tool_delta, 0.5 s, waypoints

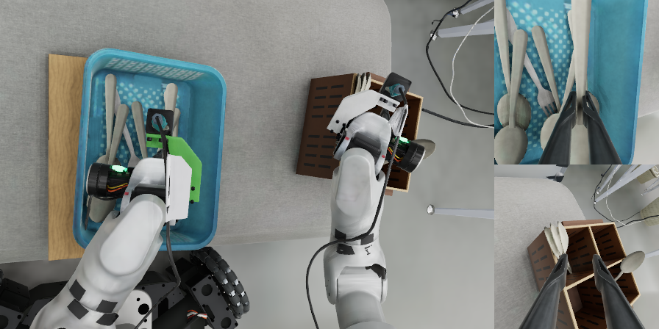R 511 520 60, 69 50 52, 72 -53 -45, 24. L 200 611 -14, 39 84 39, 92 -38 -10, 7. Camera 716, 48 88 -5, 88 -48 0

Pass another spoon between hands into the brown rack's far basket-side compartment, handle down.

R470438476548564484506 L528615462416509457493
